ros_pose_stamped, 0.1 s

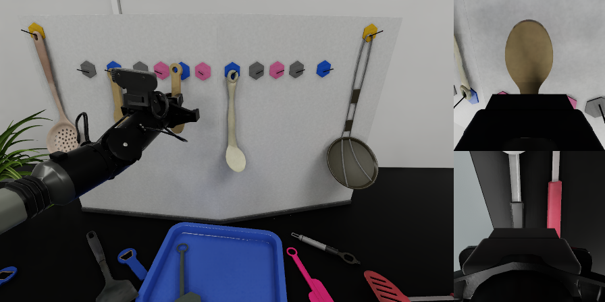R 259 -606 84, 4 -30 -95, 99 -13 9, 40. L 533 82 426, 95 -28 16, 28 96 1, 19. Camera 1 -12 549, 90 -4 -43, -5 -100 0
right_pose: {position: {x: 0.2591, y: -0.6058, z: 0.0842}, orientation: {x: 0.747, y: 0.647, z: -0.084, w: 0.131}}
right_gripper: {position: 0.0402}
left_pose: {position: {x: 0.5328, y: 0.0822, z: 0.4257}, orientation: {x: 0.096, y: 0.641, z: -0.107, w: 0.754}}
left_gripper: {position: 0.0188}

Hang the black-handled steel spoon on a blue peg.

right_pose: {position: {x: 0.2442, y: -0.5953, z: 0.0685}, orientation: {x: 0.745, y: 0.654, z: -0.100, w: 0.084}}
right_gripper: {position: 0.0414}
left_gripper: {position: 0.0000}
